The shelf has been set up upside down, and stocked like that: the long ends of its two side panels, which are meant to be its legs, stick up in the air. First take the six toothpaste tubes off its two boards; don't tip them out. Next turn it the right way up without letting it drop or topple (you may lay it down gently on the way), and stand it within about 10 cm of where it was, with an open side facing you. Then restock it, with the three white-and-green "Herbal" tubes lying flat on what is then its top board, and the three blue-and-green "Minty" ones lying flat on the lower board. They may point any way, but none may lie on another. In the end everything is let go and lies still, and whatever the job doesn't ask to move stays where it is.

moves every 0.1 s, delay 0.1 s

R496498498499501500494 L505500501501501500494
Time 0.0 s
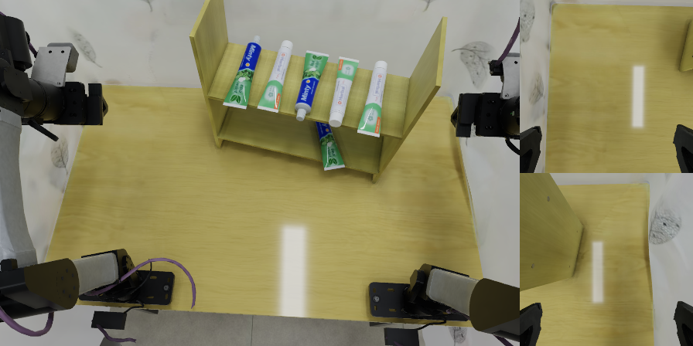C566 R594645334501588548600502495090 L416645343501587549600500498090

R492496495499501500494 L511500502501501500494
R482491490498503500488 L523499505503502500488
R472486485498504501488 L533499507505503500488
R465482483499506501488 L538497508507503500489
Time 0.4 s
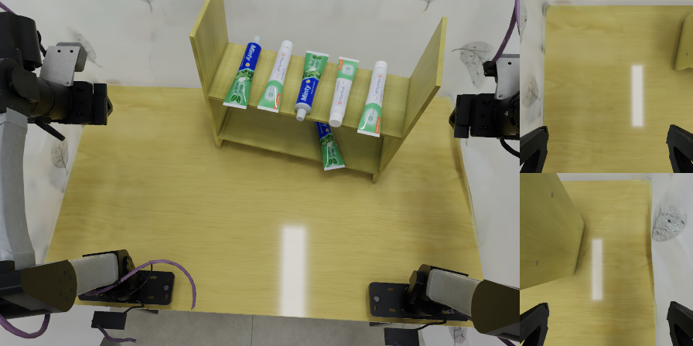C566 R591645334501589546600501495077 L421646343503587549600500495077

R464481482500509501488 L538495509508501499495
R465484483501511501488 L538494511509500499500
R466486486502512500490 L538494512509499499500
R468489492504513500495 L537495513509499499500
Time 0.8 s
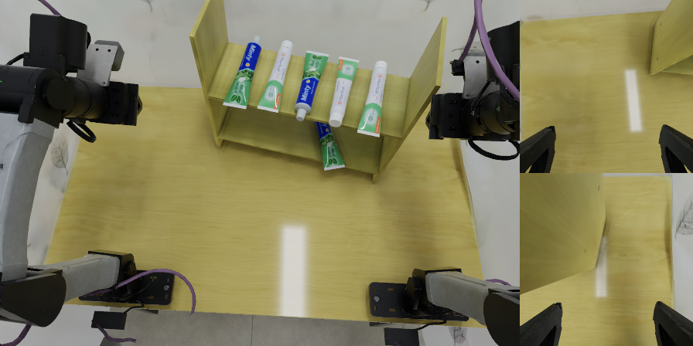C566 R578642331501589545600502496061 L434646345507585552599499487070

R468490496505514500500 L537494513509499499500
R469493503507514500500 L537496515509499499500
R469495508508514499500 L538497516508499499500
R470497512509514499500 L538498516508499499500
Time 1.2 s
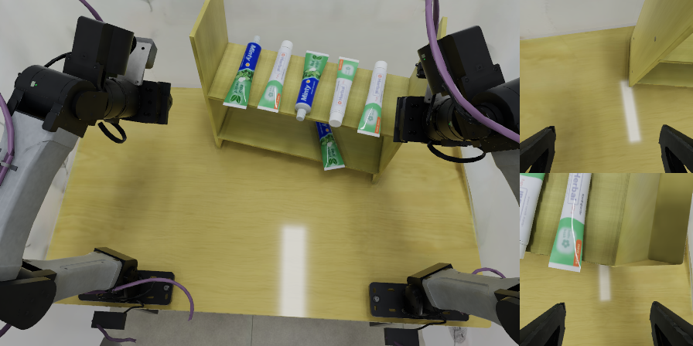C566 R564640329503588548600501492057 L448644347511581558598499482070

R470496516512514499500 L539497516508499499500
R470495520514513500500 L539495516509499498500
R469495522515512500500 L540493517510499498500
R468496524516511500500 L541490518510500497500
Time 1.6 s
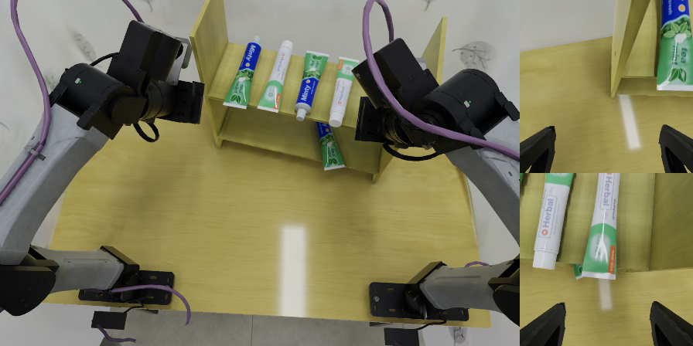C566 R550643332510584553599499484057 L463646349514578561597500477070

R467497526516510500500 L542488518511500497500
R470497527516509500500 L540487519511500496500
R475497526515508500500 L536488517510500496500
R482494522514507500500 L528488516509499496500
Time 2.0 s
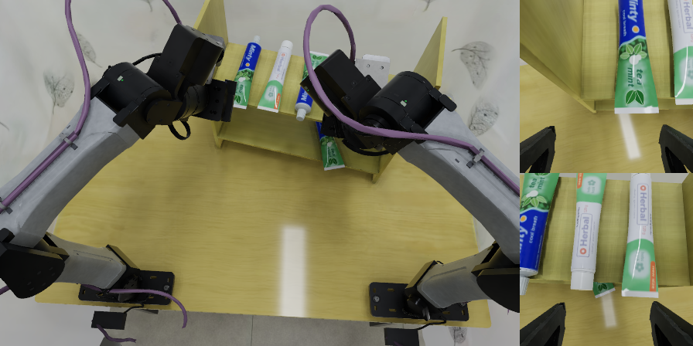C566 R539646339515578561598498479057 L476646352518574564596500473070

R490496520511506501500 L520492517508499497500
R496498519509505500500 L515495518507498497500
R499502517507504500500 L512498518506498498500
R500506515505503499500 L511500516505499498500
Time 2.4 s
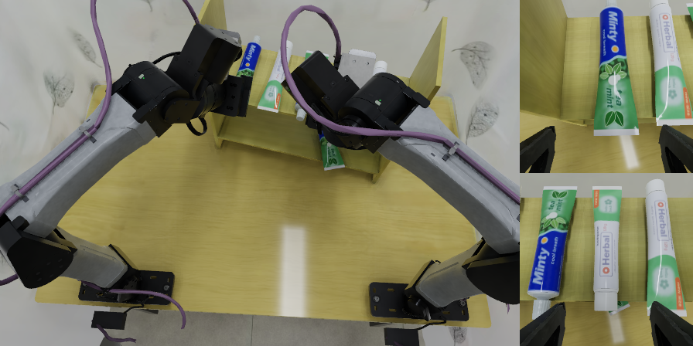C566 R535647344516573566597501476057 L482647356520571567596500473070

R501506514504502498500 L509500514504499499500
R501503512503502498500 L507499511504499499500
R502502511503501498500 L505501511503499499500
R503503510502501497500 L504502511503499500500
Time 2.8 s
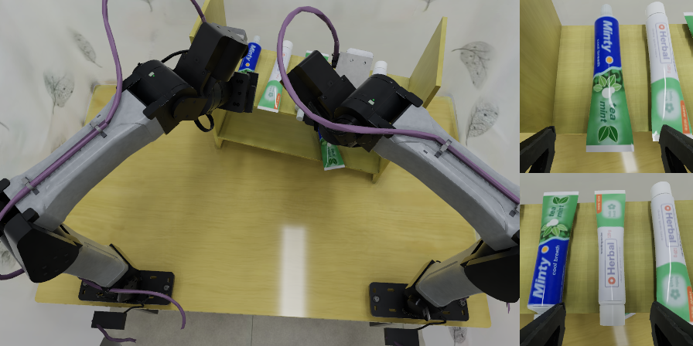C566 R534649347516572568597503474057 L485647359520570569596499473070

R504505510502501497500 L503504512
R504504508502501497500 L503505510
R503503506 L502504509
R502501505 L500503507
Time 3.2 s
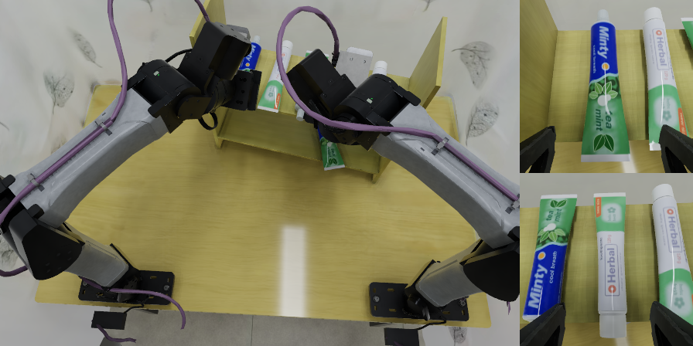C566 R535650349517571568597502474057 L486648360521569569596498473070

R502499504 L499503506
R503500503 L499503506
R503500503 L499503506
R503500503 L499503505
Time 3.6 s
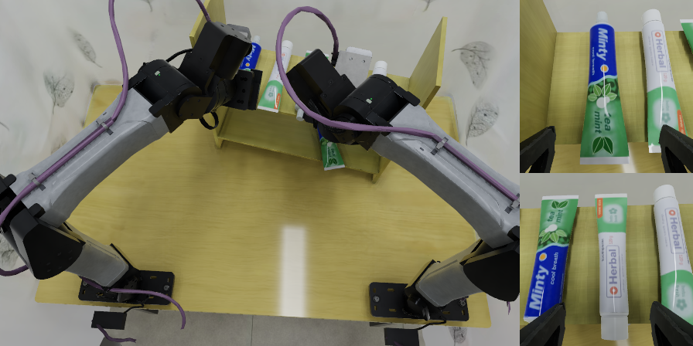C566 R534650349516571568597503474057 L486648360521569569596498472070

R503500503 L499503505
R503500503 L499503505
R503500503 L499503505
R503500503 L499503505
R502500502 L499503505
L498503505
L498502504
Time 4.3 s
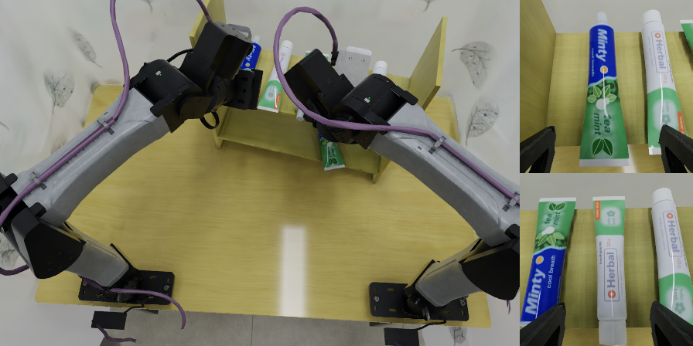C566 R535651350518570569596501474057 L487648361521569570596498472070

L498501502
hold
hold
hold
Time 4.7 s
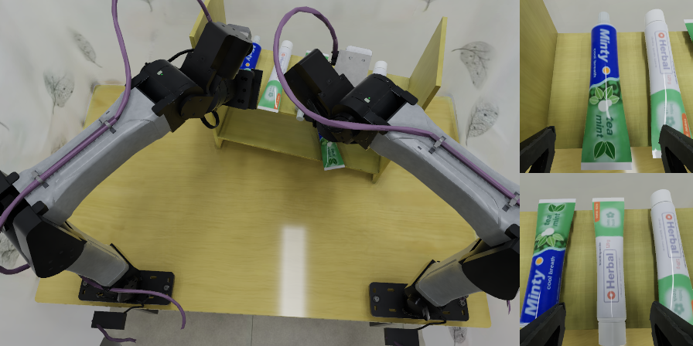C566 R535650350518570569596501473057 L486649361520569570596499473070

hold
R502503503 L500501504
R503506507 L501503507
R506514516500499500500 L504508517
R507519523 L506512524500499500500
R505526525500497502500 L509515529
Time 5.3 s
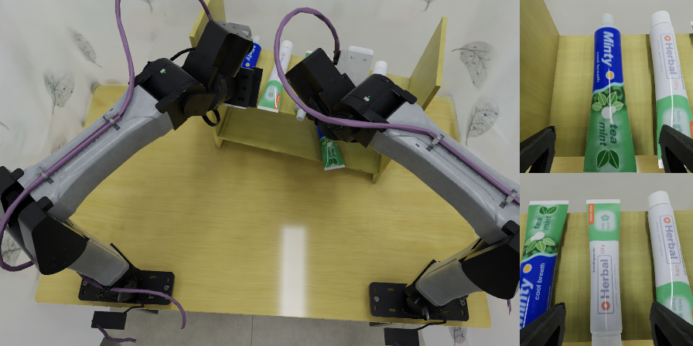C566 R537652352520570569596499473057 L486650363519568570596500474070

R500528524500496503500 L511513530
R494524518501496504500 L512511526502501496500
R491518513501496505500 L512510522503501495500
R490509508501496505500 L511507516503502495500
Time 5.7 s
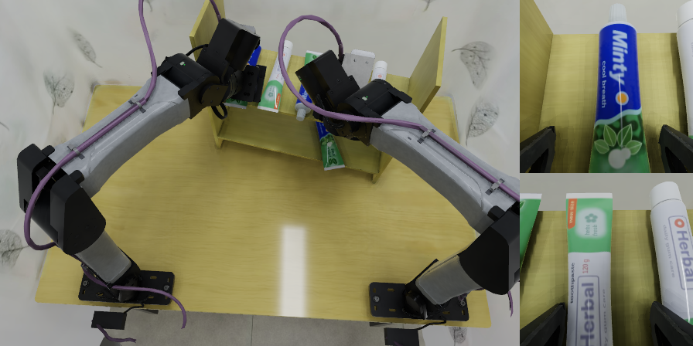C566 R542662358522570568596497472057 L487660372515571569597503476070

R491504505501497504500 L509510510502502496500
R493504501499497503494 L507508505501502497500
R494503500499498503494 L506505503
R495503499498498503488 L506501502500502498494
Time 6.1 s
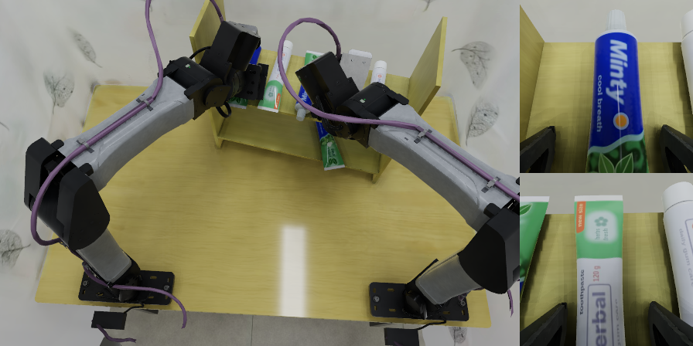C566 R540664360520569570596499473054 L488662376517569571597501476070

R495503499498498503488 L505500501500502498494
R495503499498498502488 L504501500499502499488
R496503499498498502488 L504501500499501499488
R496497498498498502488 L504501500499501499488
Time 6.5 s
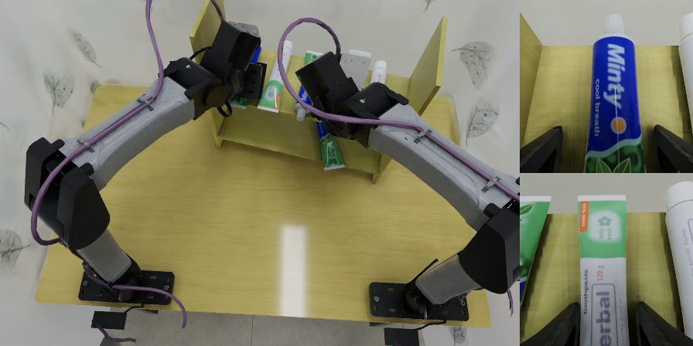C566 R540664361520569570596500473038 L489662376518568571597500476060

R496490497498498502488 L504501500499501499488
R495478491498499502494 L503494498499501499488
R493467485499499502494 L503487497499501498488
R490467474500499503494 L502476491499501498488
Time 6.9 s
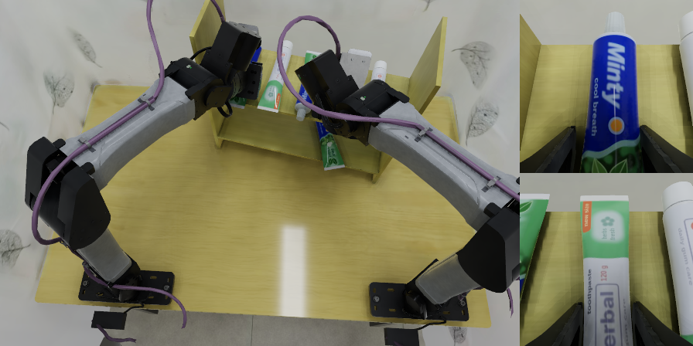C566 R540662360520570568596498474033 L489663376518568571597501476040

R488474463501499503504 L500465484500501498488
R491483454 L498464473501501497488
R496483452502501503500 L495465463502501497494
R501485452503500503500 L493468454503501496494
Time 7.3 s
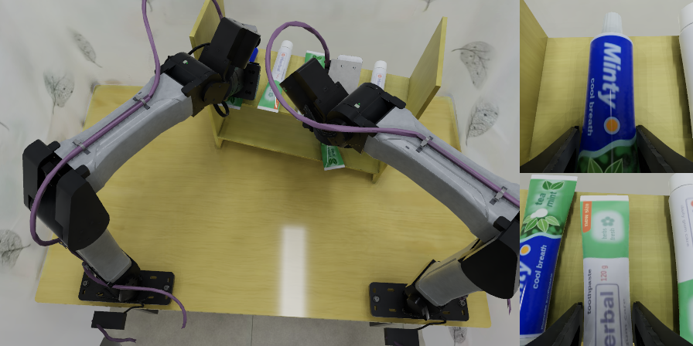C566 R534658350517572568598497478033 L488660373516571568597502475037

R503489452502499503500 L490475450503500496494
R504492452502498503500 L488483451502499497504
R504492453502497503500 L488488453502498497500
R504492453502496503500 L489489455502497497500
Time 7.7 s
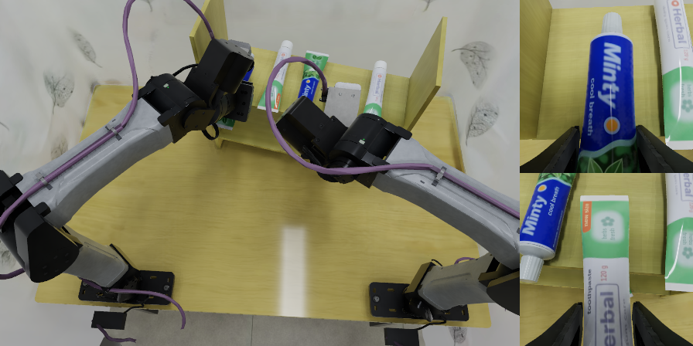C566 R532657337513572568599498483033 L485656359518571568596502473037

R505492454503496502500 L488489455503497496500
R505493456503496502500 L487488456503497496500
R507494461502497502500 L486489460503497496500
R509493472502499502500 L488489470502496497500
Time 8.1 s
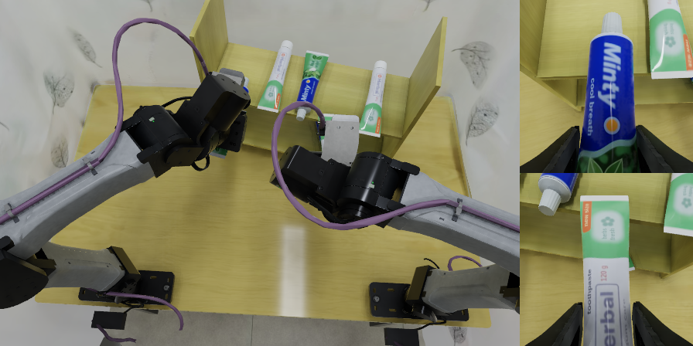C566 R529658320505572569600499494033 L482657343519571568596501472037

R510493482 L490490476502496497500
R510493488502502501500 L491492479502496498500
R509493491502502501500 L491493479502497498500
R509493492 L490492482502497497500
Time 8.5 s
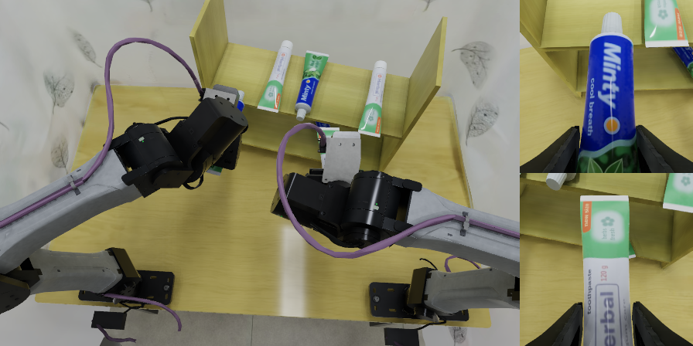C566 R529658314504572569600499496033 L481656336519570568596501472037

R509493494502501501500 L491490486502497497500
R509492495503501501500 L492490489502497497500
R508492497503501501500 L493491489502498498500
R508492497503501502500 L493492489502498498500
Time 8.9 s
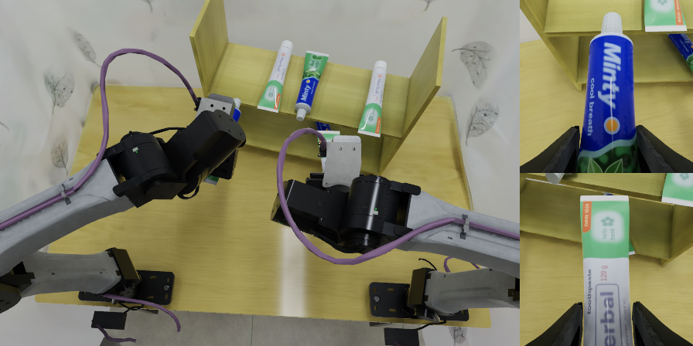C566 R529658313504572569600499496033 L479657332519571568596501473037

R508492498502501502500 L493492488502498498500
R508492498 L493491489502498498500
R507491498 L494491492503498498500
R507492499 L494491496503498498500
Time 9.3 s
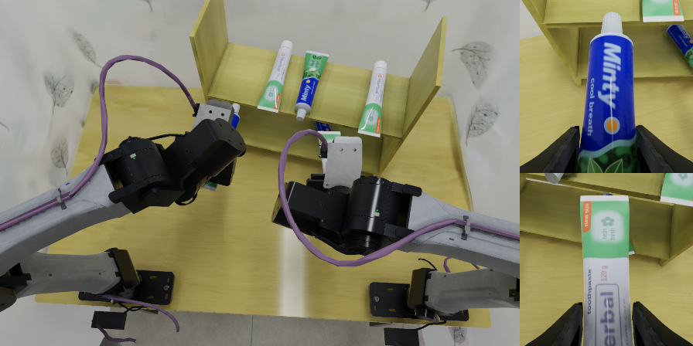C566 R530658312504572570600499496033 L479657329518571568596501473037

R507492499 L494492497502498498500
R507492498 L495491498502498498500
R507492499 L495491498502498497500
R507492498 L496491498502499497500
R507492498 L496490498502499497500
R507492499 L496490498503499497500
R507492499 L496490498502499497500
R507492498 L496491498502499497500
R507492498 L497490498502499497500
R507492498 L497490498502499498500
R507492499 L497490498502499498500
R507492499 L497490498502499497500
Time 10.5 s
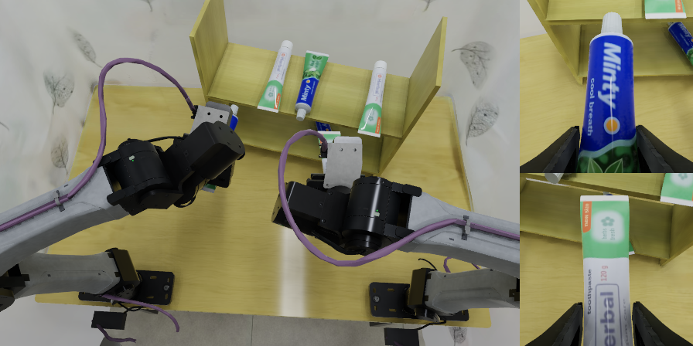C566 R530658312503572570600499496033 L478657328518571568596501474037

R506493499 L497490499503499497500
R505494499 L497490499503499497500
R505495499 L497490498503499497500
R505495499 L497490499503499497500
R504495499 L497489499503499497500
R504495499 L497489499503499497500
R504495499 L497489499503498497500
R504495499 L497489499503498497500
R504495499 L498489499503499497500
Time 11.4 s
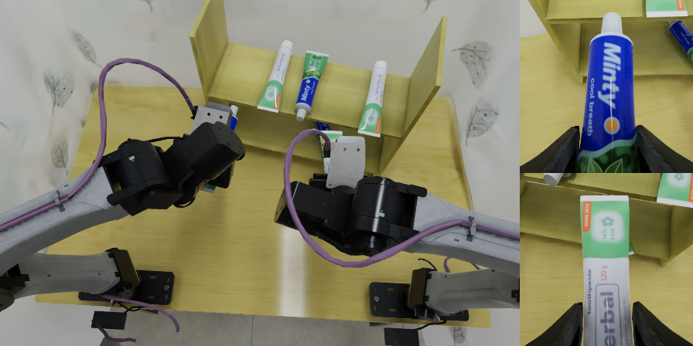C566 R530657312503572570600500496033 L478657328518571568596501474037

R504495500 L498489499503499497500
R503496500 L498489499502499497500
R502497500 L498489499503499497500
R501498500 L498489498503499497500
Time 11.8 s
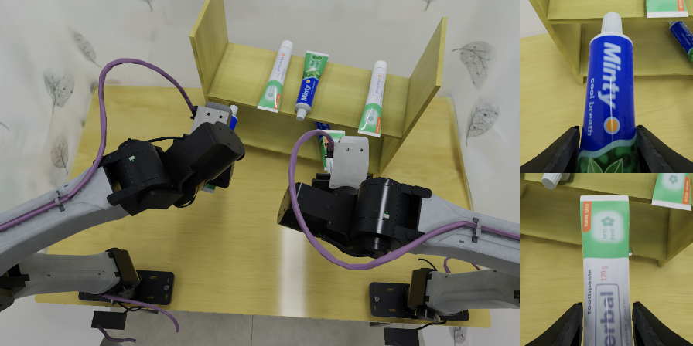C566 R531656312503571570600500495033 L478657328518571568596501474037

L498489498502499497500
L498489499502499497500
L498489499502499497500
R497502501 L495491499502498497500
R495505501 L493493500502497497500
R488515502 L487501503502495497500
R481525503 L481509505502494497500
R475534505 L476518509503492497500
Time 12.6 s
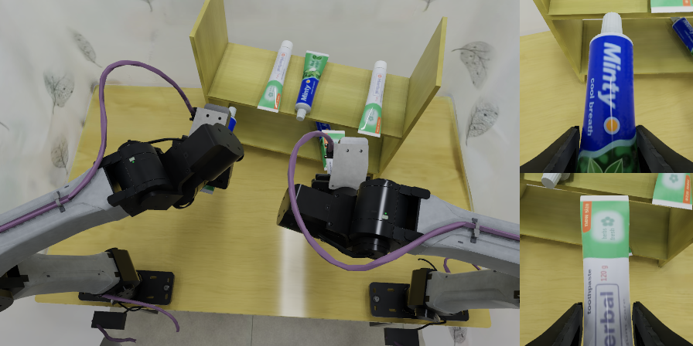C566 R531658312503571571600500495033 L476659328516571568597502475037

R470539506 L477521511504492496500
R468540506 L481522512504492495500
R467539506 L483520514505492494500
R467539506501500503500 L485519516505492494500
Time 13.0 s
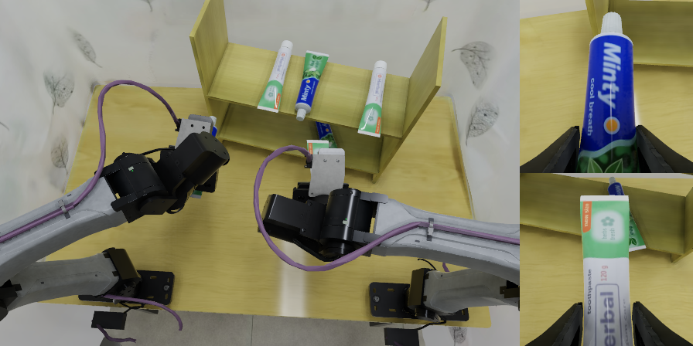C566 R524669313505571570600498495033 L467672331507573568599504485037

R468539507501500503500 L486519518505492493500
R468539506501500503500 L487520519505493494500
R468539506501500503500 L489520520505493494500
R469540506501500503500 L490520522506493494500
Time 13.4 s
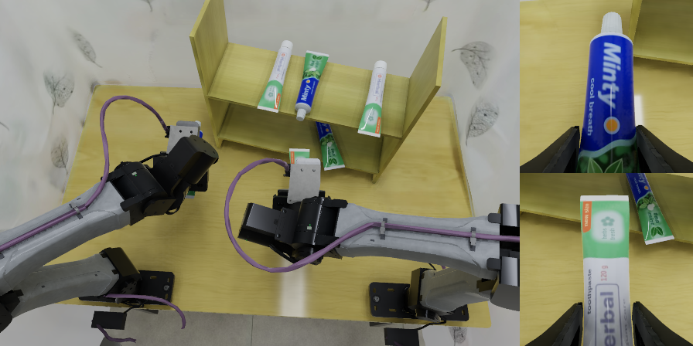C566 R517679314505571570600498496033 L460682334501573569600505494037

R470541506 L492521524506493494500
R471541506 L492522525505493494500
R471541505 L492522526505493494500
R472541505 L493520528506493494500
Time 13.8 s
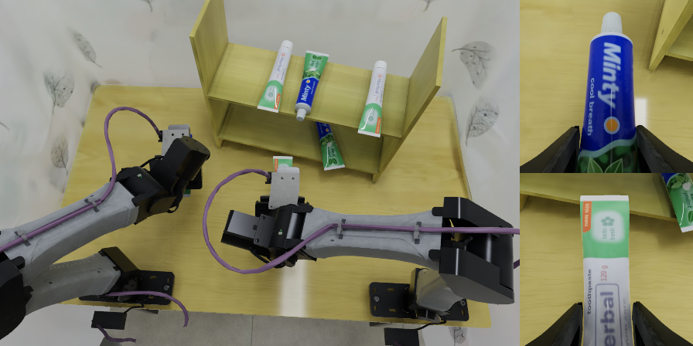C566 R508693316504571571600499496033 L452695340493572569600505505037

R473541505 L494520530507493495500
R474540505 L496520532507493495500
R473540505501500503500 L497518533508492495500
R476539504501500504500 L500521529508494494500
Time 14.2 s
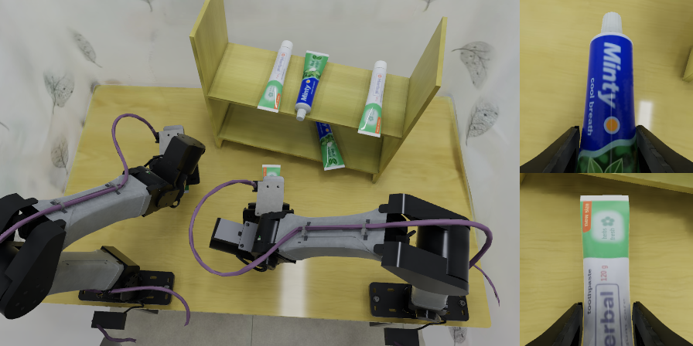C566 R502706317505571570600497496033 L447706346486573567599505515037

R478538504501500504500 L502523524508496494500
R484534504501500504500 L504522517508497495500
R489532503501501503500 L506519514508499495500
R493527502 L508511514508500495500
